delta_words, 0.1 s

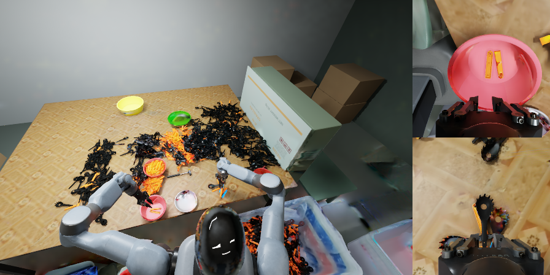R 155 1228 728, 1 97 22, 100 0 -3, 24. L -334 1183 494, 47 88 -13, 11 9 99, 23. Camera 1310, 2 71 70, 100 -3 0

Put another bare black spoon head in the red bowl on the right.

R right 1 down 23 away 3 tipaway 0 close 1 L right 0 open 1
